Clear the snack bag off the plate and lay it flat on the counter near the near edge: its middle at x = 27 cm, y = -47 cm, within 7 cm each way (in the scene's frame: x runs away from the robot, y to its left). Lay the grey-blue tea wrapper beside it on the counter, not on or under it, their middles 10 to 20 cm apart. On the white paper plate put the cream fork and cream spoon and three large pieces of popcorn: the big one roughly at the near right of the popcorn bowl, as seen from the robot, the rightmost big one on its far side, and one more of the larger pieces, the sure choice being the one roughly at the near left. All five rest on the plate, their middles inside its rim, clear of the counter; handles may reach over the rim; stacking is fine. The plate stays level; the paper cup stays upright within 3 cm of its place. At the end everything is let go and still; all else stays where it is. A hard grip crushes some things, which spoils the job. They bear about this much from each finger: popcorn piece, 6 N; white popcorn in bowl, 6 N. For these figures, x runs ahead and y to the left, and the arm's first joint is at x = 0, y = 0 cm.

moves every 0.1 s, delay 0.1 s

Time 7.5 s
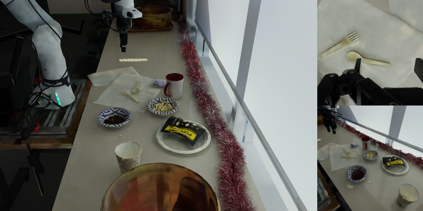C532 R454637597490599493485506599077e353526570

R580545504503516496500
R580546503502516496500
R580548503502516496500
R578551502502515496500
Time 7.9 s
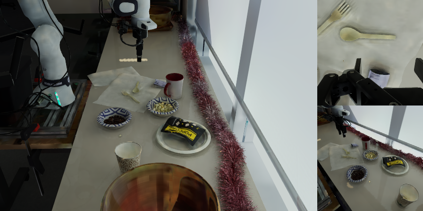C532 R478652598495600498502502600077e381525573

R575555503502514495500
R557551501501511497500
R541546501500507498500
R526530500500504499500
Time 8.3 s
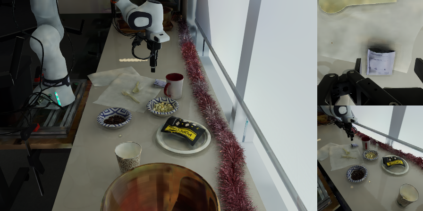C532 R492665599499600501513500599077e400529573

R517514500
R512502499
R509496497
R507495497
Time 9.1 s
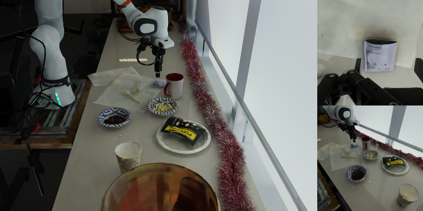C532 R498671599500600500516500599077e408532573

hold
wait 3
R501509499
R504519497500501500500
R505531496
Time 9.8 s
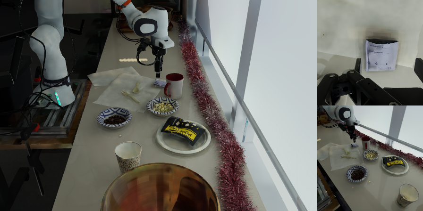C532 R498671599500600500516500599077e409533573

R504541497500502500500
R503540499
R502535501
R502523502
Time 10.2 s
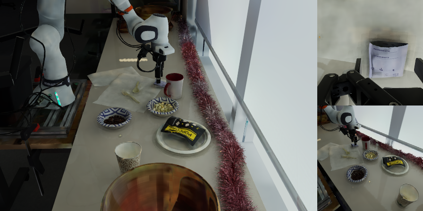C532 R499680597500600500517500599077e414536573

R503512503
R504505503500500500474
R504502503500500500474
R503502502500500500478
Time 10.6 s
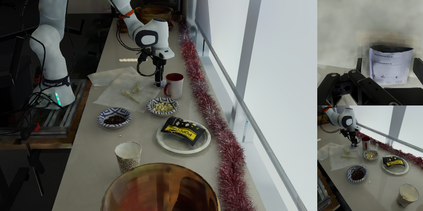C532 R499684597500600500517500598069e417538573

R501503502500500500488
R499503501
R499503500
R499503500
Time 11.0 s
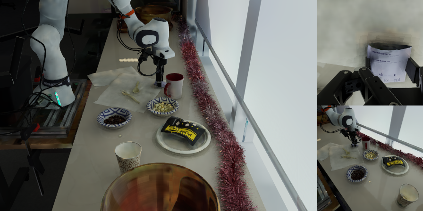C532 R500684597500600500517500598053e417538573

R499503500
R499497500
R499490500
R499479500
R499468500
R497464500
R494462500
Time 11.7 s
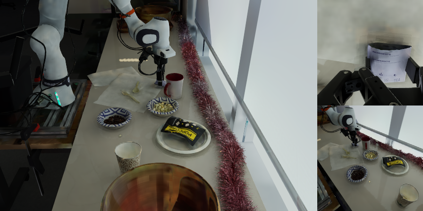C532 R501681597501600500517500598053e416537573

R492469501
R491477501
R490484501
R490488500
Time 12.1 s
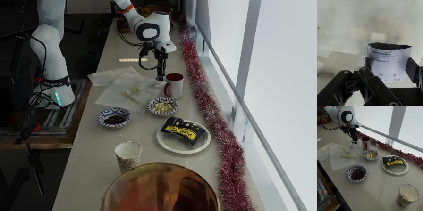C532 R502676597502600499518500598053e413535573

R490489500
R491490500
R493491499
R495495498
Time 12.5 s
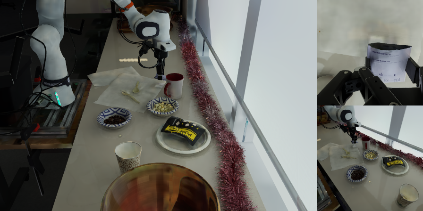C532 R500673598500600500518500598053e411534573

R497498497
R499501497
R500502499
R502502500
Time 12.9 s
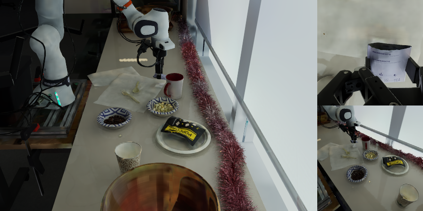C532 R499673597500600500517500598053e409533573

R502502502
R502502502
R503502501
R503502501
R503502501
R503502501
R503502501
R501496495
R499490490
R492488468
R484485448
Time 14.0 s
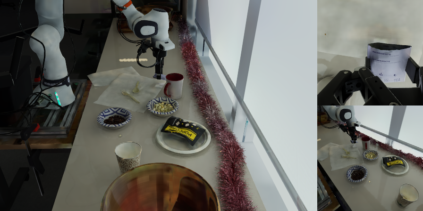C532 R499672596500600501518499598053e408533572

R475486428
R468487417
R464489414
R463491416
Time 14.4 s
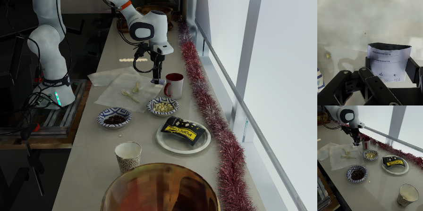C532 R494670573499600501518500598053e403530567

R464492419
R465493420
R466494421
R467494421
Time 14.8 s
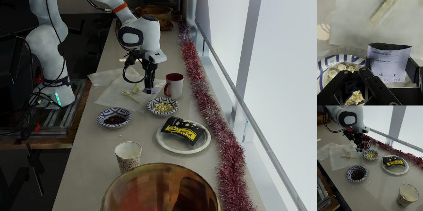C532 R484670547498600501518500598053e397528563

R468495422
R469495422
R470495422500500498500
R471495422
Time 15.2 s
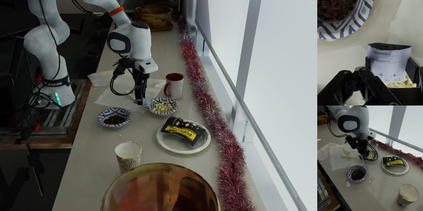C532 R475670521499600501518499598053e393527558

R473495422
R476496420
R477497419
R478500418
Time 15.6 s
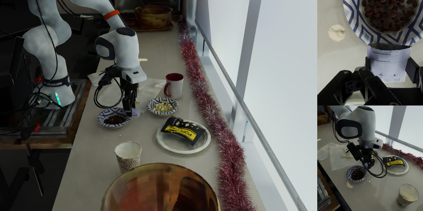C532 R466668500501600500519499598053e392528554

R478502417
R478503416
R478504415
R478504415
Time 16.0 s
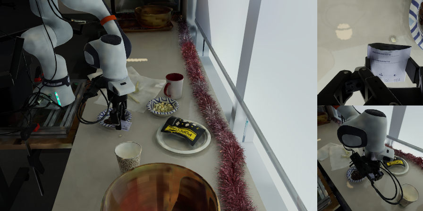C532 R458667476502600500519500598053e394530547

R479504414
R479504414
R480506413
R480509412
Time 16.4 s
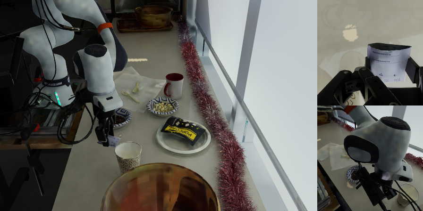C532 R448667448502600500519500598053e399536536

R482516418501500502500
R484523424
R490534443
R496541458
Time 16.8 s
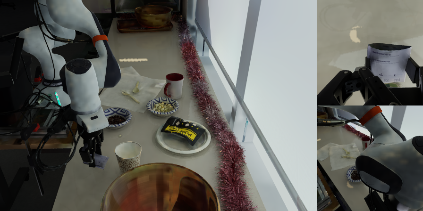C532 R441672427501600500520500598053e404544524

R502539475
R506534486
R507520490
R507508492
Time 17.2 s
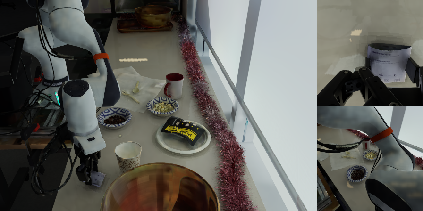C532 R440684422499600502520498598053e407552517

R506500492
R504497492
R504497494
R503499495
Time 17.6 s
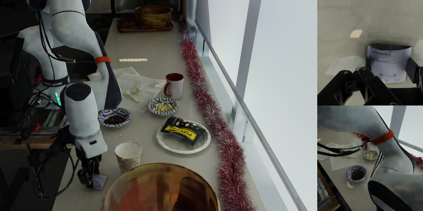C532 R441684421499600501520499598053e408553516

R502499496
R502500497
R501501498
R501501499
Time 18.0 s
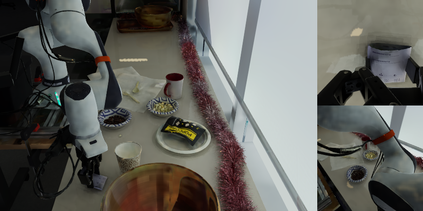C532 R441683421500600501519499598053e408553516

hold
hold
hold
hold
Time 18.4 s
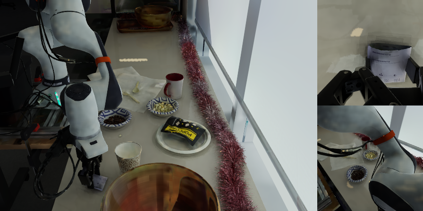C532 R441684420500600501519499598053e408554516

hold
R500500500500500500525
R499500500500500500525
R499500500500500500522
R499500500500500500513
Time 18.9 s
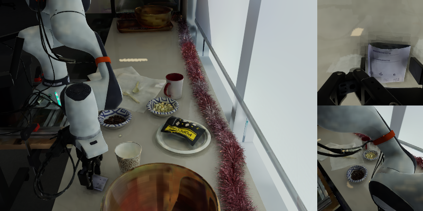C532 R441684420500600501519499598069e408554516

hold
hold
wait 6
R500488501500500500509
R501477501500500500509
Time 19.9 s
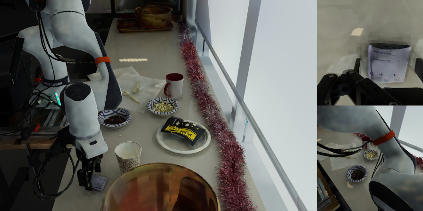C532 R441684420500600501519499598080e408553516

R503456506500500500507
R504437512501501500500
R508429524503502501500
R511427533505504502500
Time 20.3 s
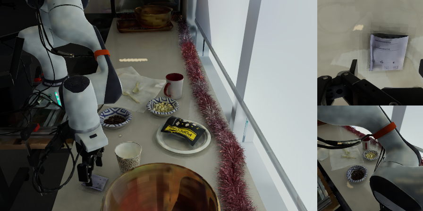C532 R444672420503600500519499598087e406549520

R517439545506505502500
R520452554507507503500
R523470563508508503500
R526482570508509503500
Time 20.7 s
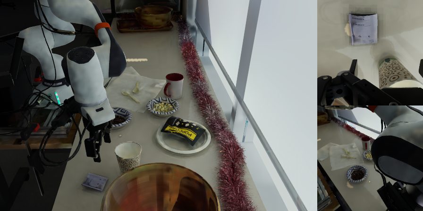C532 R453656430506600506524493597087e403542527

R532490575509510502500
R537494579510511501500
R545495577511511500500
R549494574511512499500
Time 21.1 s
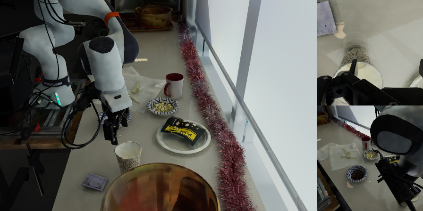C532 R465655447506599513530486594087e404539533

R555494566511512499500
R559494560511512499500
R563495552511512499500
R568496544511512499500
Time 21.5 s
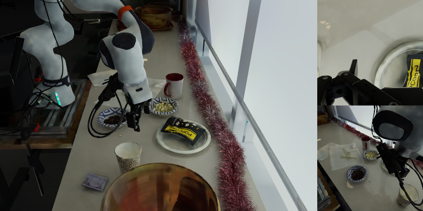C532 R486654468513597523539474588087e407539537

R572502536510512499500
R573510532510512499500
R564521526509510500500
R555529521508508500500
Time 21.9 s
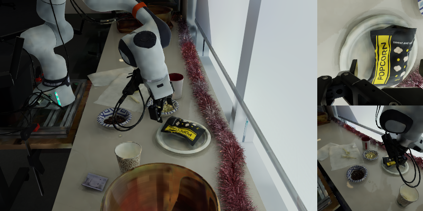C532 R508655479521593529547464581087e414543536

R537535512505506501500
R524537505503505502500
R513527501502504502500
R507515500501503502500
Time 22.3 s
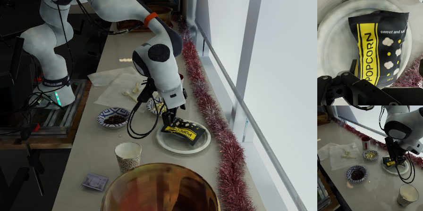C532 R516665482522592533549460577087e420550533

R505504500
R504498501
R503497502
R502498503
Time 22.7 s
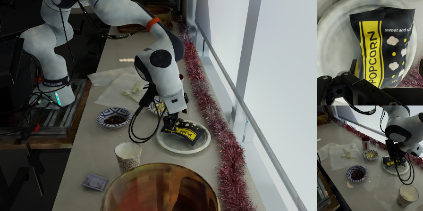C532 R517667481523592533550460577087e422552533

R501499503
R500500503
R499500502
R498501501
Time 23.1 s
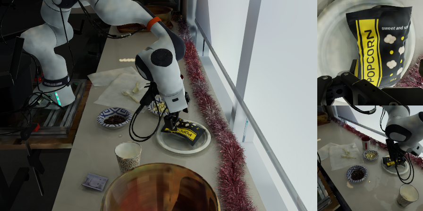C532 R518666482523592533551460576087e422552533

R497501500
R497501499
R497501499
R497501499
hold
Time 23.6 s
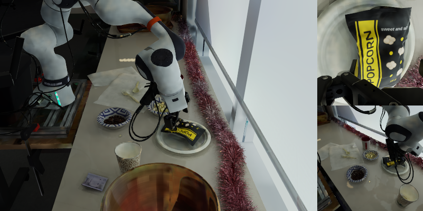C532 R518666482522592533552460576087e422552533

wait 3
R498503499
R496506499
R497511501
R499516503
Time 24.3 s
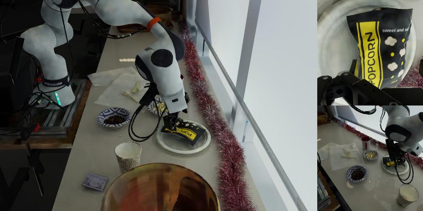C532 R517667482522592533552460576087e423552533

R502521506
R505525507
R508528508
R510529509
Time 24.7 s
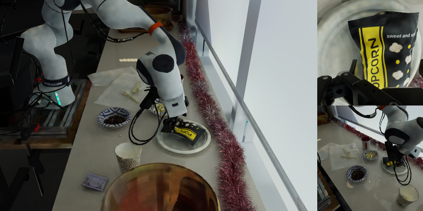C532 R517673484519592534552461576087e425554532

R509525508
R509520507499500497500
R509515505499501496500
R509512504500501496500
